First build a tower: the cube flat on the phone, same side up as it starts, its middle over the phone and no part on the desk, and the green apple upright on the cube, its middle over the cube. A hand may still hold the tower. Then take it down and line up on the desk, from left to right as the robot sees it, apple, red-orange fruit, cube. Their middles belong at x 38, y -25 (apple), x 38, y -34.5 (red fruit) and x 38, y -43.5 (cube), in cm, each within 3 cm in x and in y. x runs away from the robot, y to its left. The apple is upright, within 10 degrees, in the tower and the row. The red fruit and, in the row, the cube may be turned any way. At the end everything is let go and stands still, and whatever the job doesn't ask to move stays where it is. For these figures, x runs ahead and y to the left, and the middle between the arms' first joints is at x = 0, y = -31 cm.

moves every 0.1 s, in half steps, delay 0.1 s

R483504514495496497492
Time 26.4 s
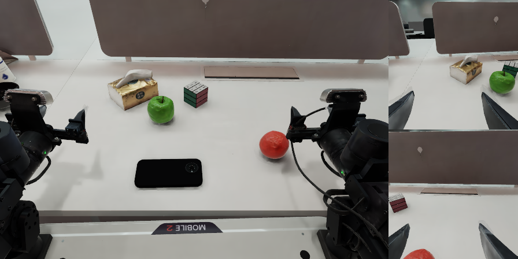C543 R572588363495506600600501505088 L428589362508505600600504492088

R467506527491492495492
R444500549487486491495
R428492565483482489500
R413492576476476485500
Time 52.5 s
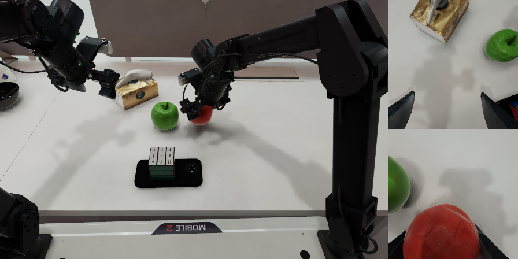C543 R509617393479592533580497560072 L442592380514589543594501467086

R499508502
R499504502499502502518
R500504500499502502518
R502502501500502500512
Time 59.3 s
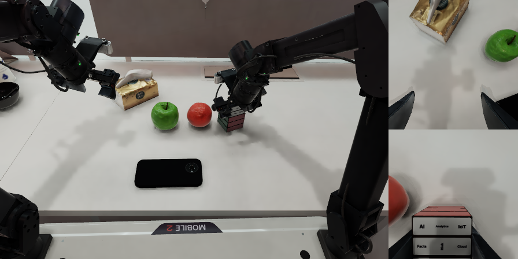C543 R532617393485592537591498542067 L442592380514589543594501467086

hold
R503482490
R508462481
R515432469500500500514
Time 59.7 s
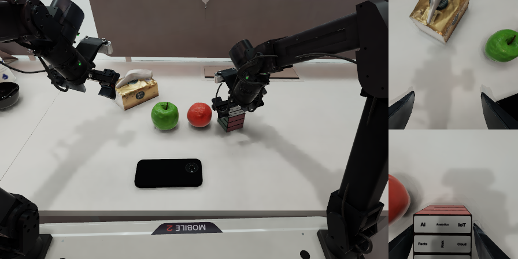C543 R532615393485592537591498542074 L442592380514589543594501467086

R521414461502502501514
R534410455504504502508
R543416450504504500500
R541436458
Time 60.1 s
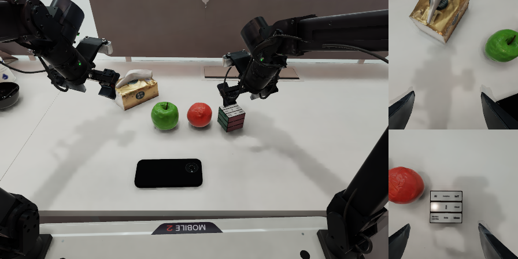C543 R536598386483590541591498542087 L442592380514589543594501467086

R536456467498502499500
R522482480
R508494489
R500502496
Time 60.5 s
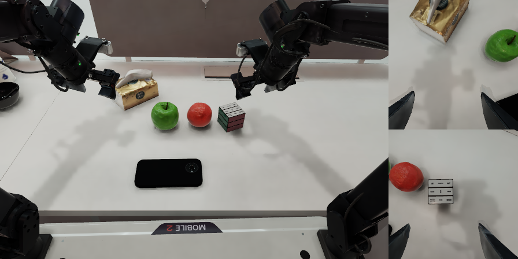C543 R542590382484589542592498539087 L442592380514589543594501467086

hold
hold
hold
hold
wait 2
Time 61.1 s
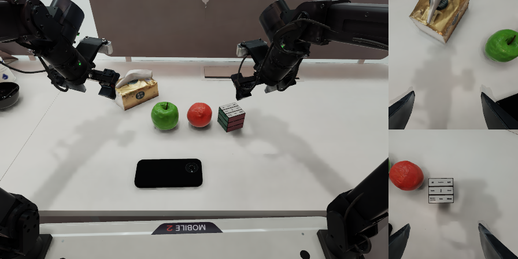C543 R542590381484590541592498540087 L442592380514589543594501467086

hold
hold
hold
hold
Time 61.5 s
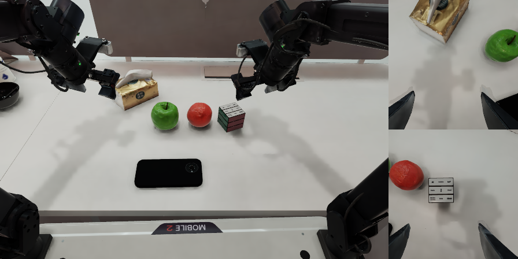C543 R542590381484590541592498540087 L442592380514589543594501467086

hold
hold
hold
hold
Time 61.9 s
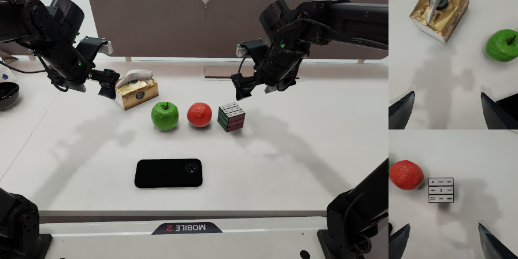C543 R542590381484590541592498540087 L442592380514589543594501467086

done
